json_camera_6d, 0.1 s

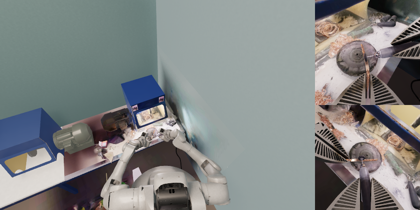R 29 284 1418, -37 20 91, 40 -85 35, 23. L -65 325 1435, 36 6 93, 87 32 -36, 7. Camera 1322, -2 -65 -76
{"right": {"position": [0.029, 0.284, 1.418], "rotation": [-0.837, -0.495, -0.233, 0.405, -0.846, 0.346], "gripper": 0.023}, "left": {"position": [-0.065, 0.325, 1.435], "rotation": [0.323, -0.944, -0.067, 0.873, 0.325, -0.363], "gripper": 0.007}}

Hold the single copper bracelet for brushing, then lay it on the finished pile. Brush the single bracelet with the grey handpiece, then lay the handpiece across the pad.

{"right": {"position": [0.033, 0.276, 1.430], "rotation": [-0.834, -0.501, -0.231, 0.411, -0.843, 0.345], "gripper": 0.000}, "left": {"position": [-0.065, 0.325, 1.434], "rotation": [0.323, -0.944, -0.068, 0.873, 0.325, -0.363], "gripper": 0.000}}
